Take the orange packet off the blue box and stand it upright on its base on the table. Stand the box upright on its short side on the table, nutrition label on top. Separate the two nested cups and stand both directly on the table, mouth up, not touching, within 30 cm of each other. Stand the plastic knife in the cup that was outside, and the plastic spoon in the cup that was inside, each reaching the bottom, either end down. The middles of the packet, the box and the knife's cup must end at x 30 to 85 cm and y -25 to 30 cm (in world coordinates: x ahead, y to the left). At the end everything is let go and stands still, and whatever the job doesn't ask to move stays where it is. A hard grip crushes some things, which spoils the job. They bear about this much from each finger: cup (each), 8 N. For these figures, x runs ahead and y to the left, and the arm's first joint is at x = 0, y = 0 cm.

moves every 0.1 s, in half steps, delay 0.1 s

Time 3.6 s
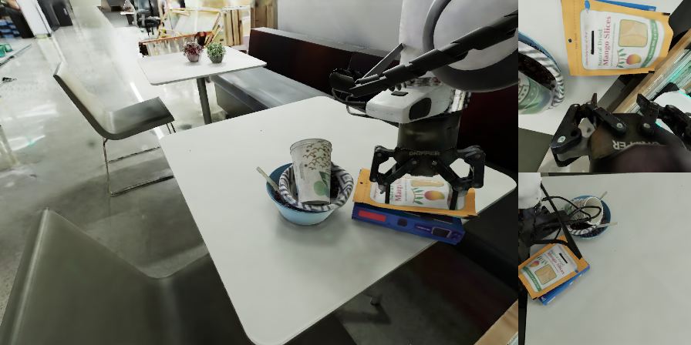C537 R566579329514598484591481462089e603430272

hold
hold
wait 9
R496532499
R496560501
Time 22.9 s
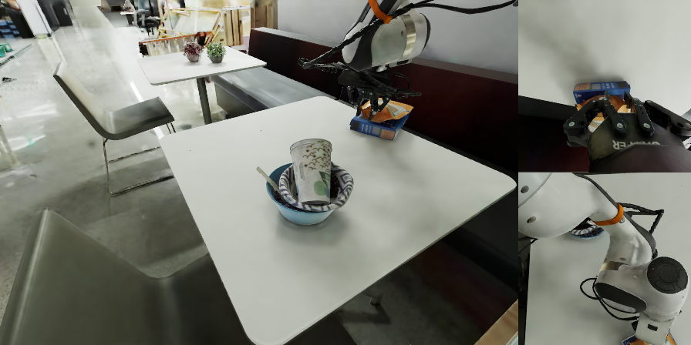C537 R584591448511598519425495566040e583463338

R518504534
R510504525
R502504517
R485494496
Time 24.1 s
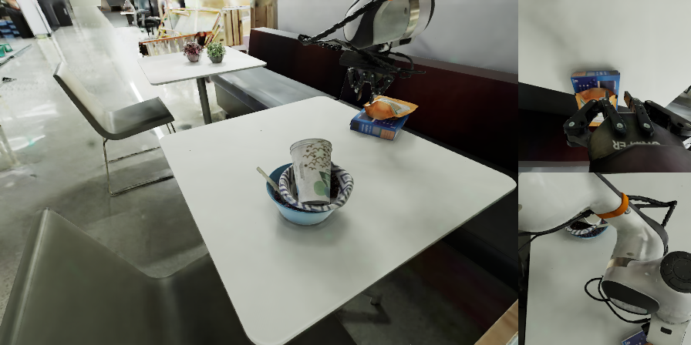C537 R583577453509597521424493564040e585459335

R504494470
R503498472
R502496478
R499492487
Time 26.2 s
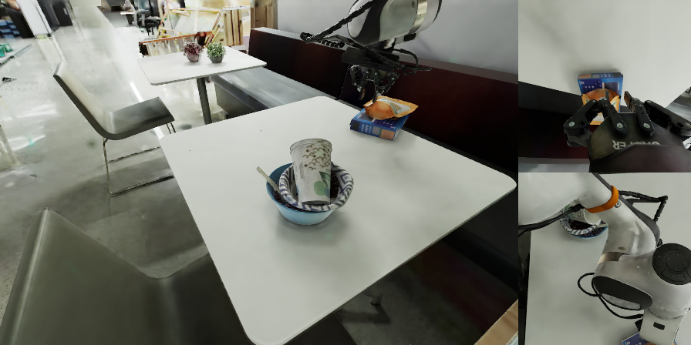C537 R583576449510597521424494565040e586455332

R499498504
R506506487503512511500
R511512468506522524500
R518520447507530535500
R523522430507534541500
R524514419509536544500
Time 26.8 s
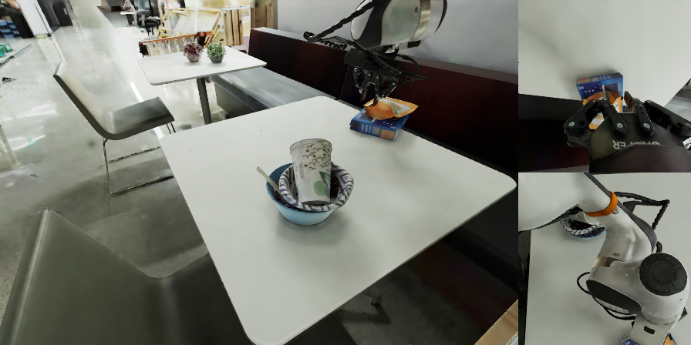C537 R585580447502597524435483574040e588454332

R521506415509534544500
R521500416509532544500
R520496418509532544500
R525494424507532541500
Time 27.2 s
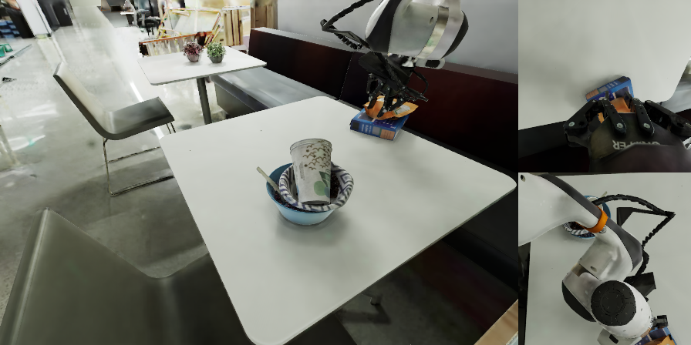C537 R588584438486594530457467584040e597451332

R529494431506532541500
R531494438506532539500
R532494444506532539500
R533494449505532536500
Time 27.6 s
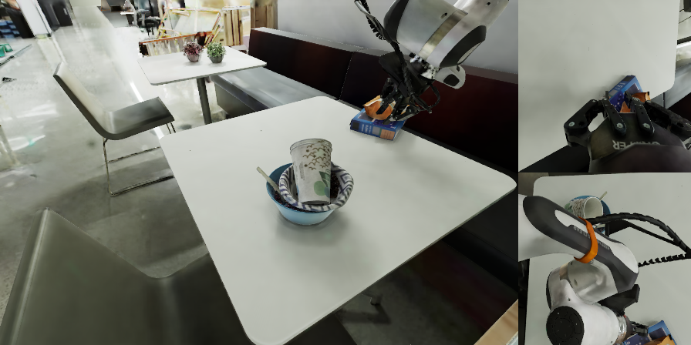C537 R592586431472589536483458589040e607449331

R533494455503532536500
R528494458502532538500
R523492463501532542500
R523490467501532544500
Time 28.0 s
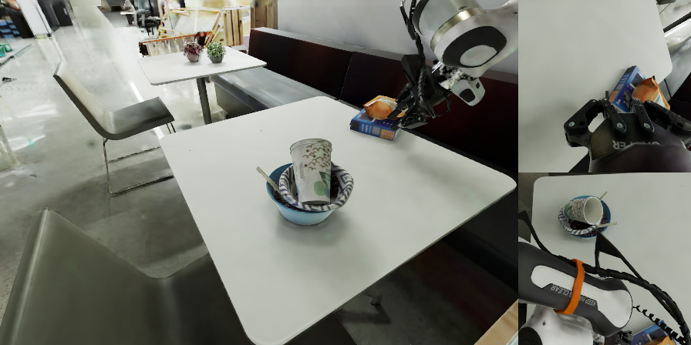C537 R598588427464583542509458590040e614448331

R524490471501532544500
R526488474501532544500
R525488476501532544500
R528490481501532544500
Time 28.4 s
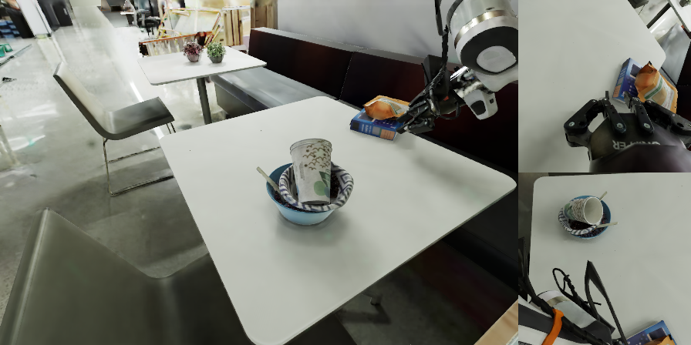C537 R602589425455575548533464587040e620448330

R529490485499534543500
R530494489496534545500
R531496494494534546500
R530498498493534550500
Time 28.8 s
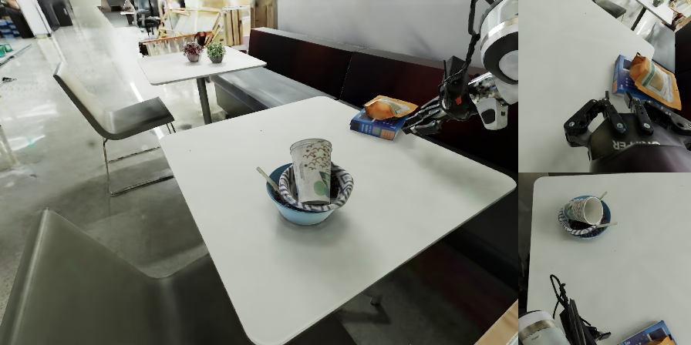C537 R607589424449567554553474581040e626449329

R533498501491534549500
R534498505490534551500
R534496511490534551500
R534496520490532551500
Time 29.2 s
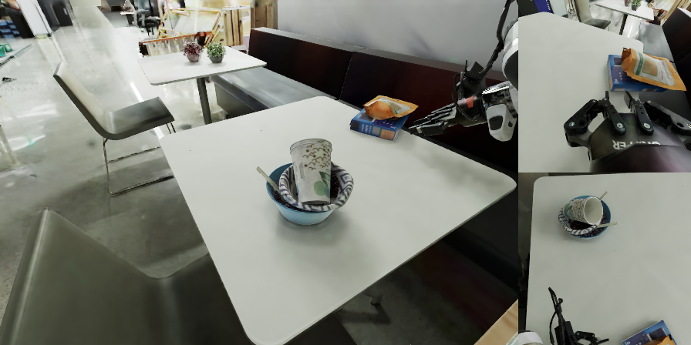C537 R612590424443557559569493572040e632452330

R536496526490530551500
R537498531488528551500
R539498533488526553500
R538500535486524552500
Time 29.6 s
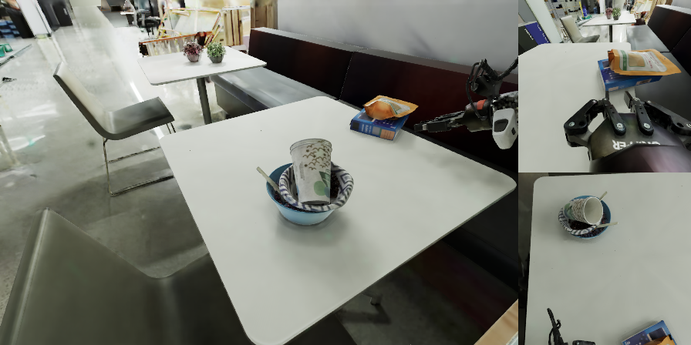C537 R618590427440547565578515561040e638456332

R538500537485522554500
R537500539485520554500
R537500541485518554500
R537500545483516554500
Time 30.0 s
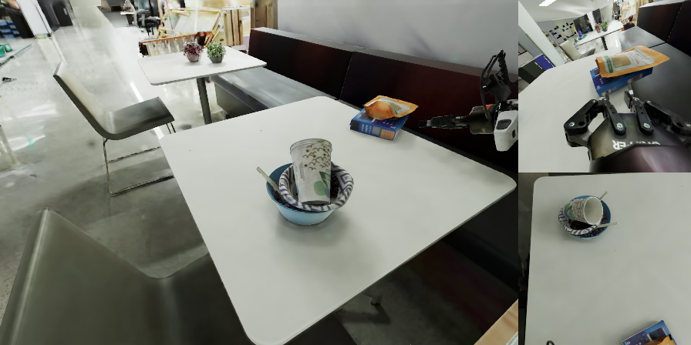C537 R623591431437538568578536551040e644461334

R537500547483514555500
R538500552483512555500
R537500554483510555500
R539500556481508555500
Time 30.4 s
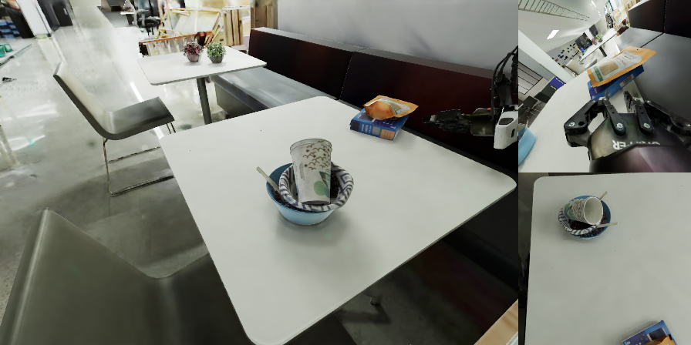C537 R628591438434527570567563539040e651470337

R538500558481506555500
R538500560481504555500
R537500562479504554500
R537502564479502554500
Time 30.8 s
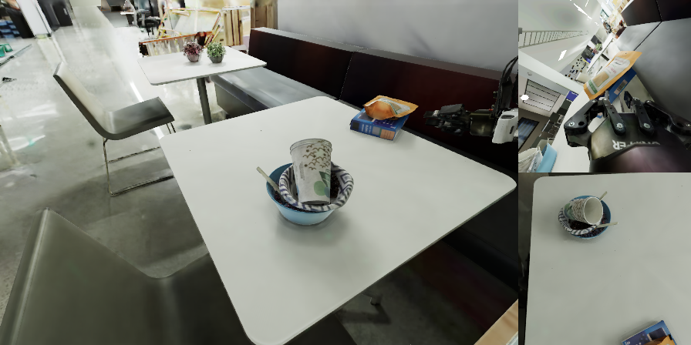C537 R633592446431518570550582529040e655480339

R536502568477500554500
R535502570477498554500
R535502571477496554500
R533502569480496551500
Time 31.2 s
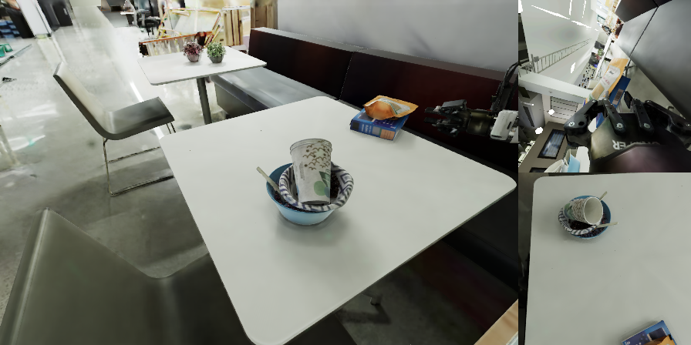C537 R638593455428509569527595516040e658491342

R528502564482496545500
R522500556486496538500
R514496541491496527500
R509494536494494521500
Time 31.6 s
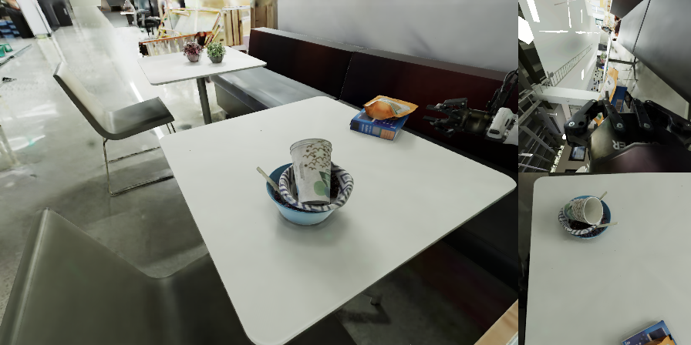C537 R642594462427502568509599506040e660502344

R508492531495494519500
R509490529495496519500
R509490527497496518500
R508490525497496518500
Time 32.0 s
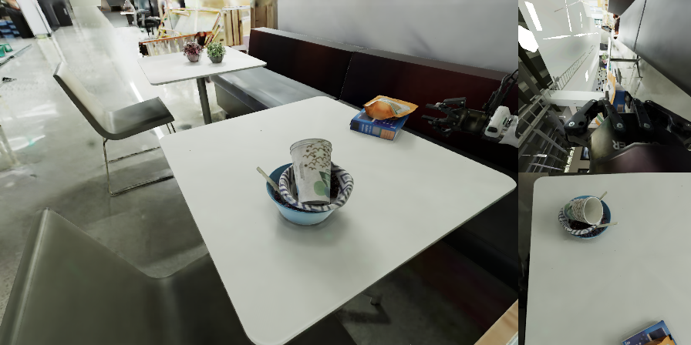C537 R643595465426499567500600502040e659508345

R508490525497496518500
R508490523498496516500
R505490518499496510500
R503490511502496507500
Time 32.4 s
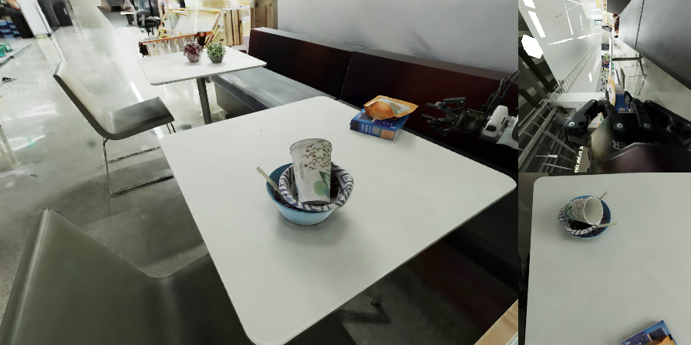C537 R644595468426496567494600499040e659513345

R500488508503498505500
R500486506
R499486504
R501484504
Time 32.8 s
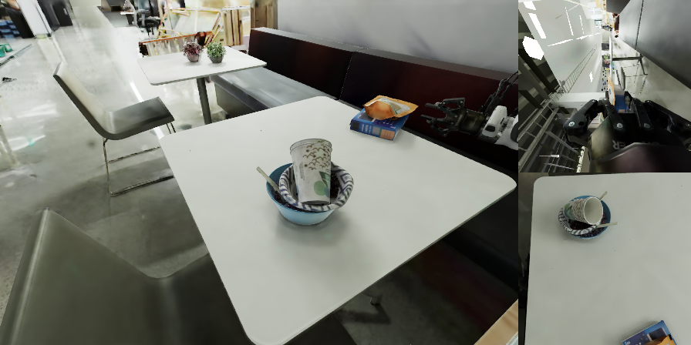C537 R644595469426496567493600499040e659515345

R501488504
R501492502
hold
hold
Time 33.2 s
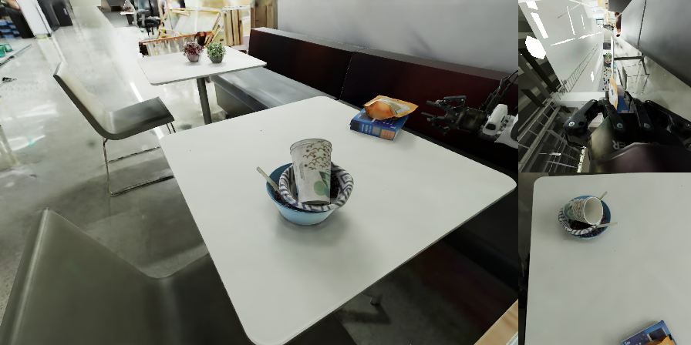C537 R644593469425494566492600500040e659515345

hold
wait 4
R483498510
R468496520
R467498522
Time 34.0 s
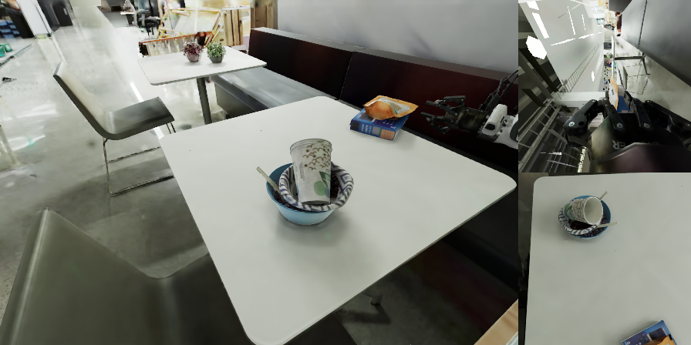C537 R643593470425493566491600500040e658515345

R466502526
R472506528
R480508530
R487510525
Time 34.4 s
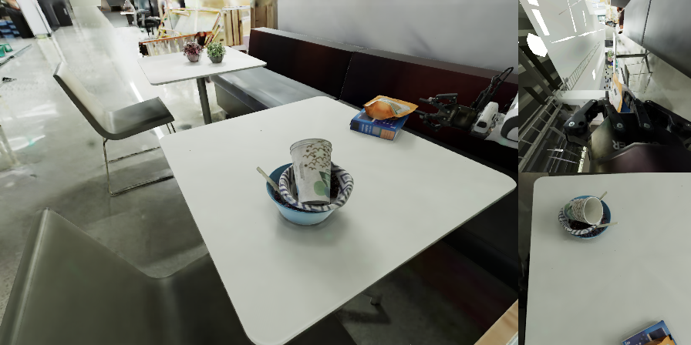C537 R637592472424492564490600501040e657516346

R491510525
R493510525497504497500
R493510527497504497500
R491510527497506497500
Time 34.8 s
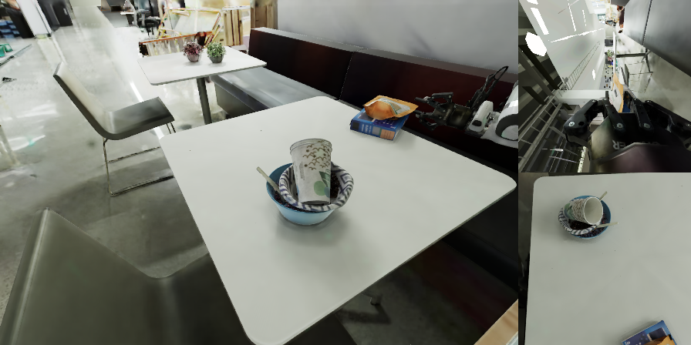C537 R635591473424492564491600501040e655516347

R488510528497506497500
R491510525497506497500
R496510522497506497500
R502510517497506497500
